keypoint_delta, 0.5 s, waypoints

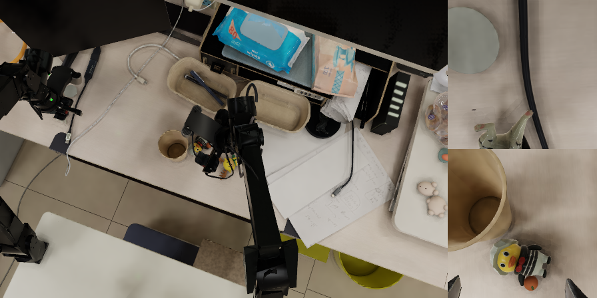R -47 968 244, -55 82 17, 40 9 91, 74. L -434 1025 341, 2 100 1, 94 -2 -35, 17. Camera 1044, 0 97 23, 100 0 0

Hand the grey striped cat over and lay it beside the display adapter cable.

R500499498498499496502500504 L499503499476501504508499492
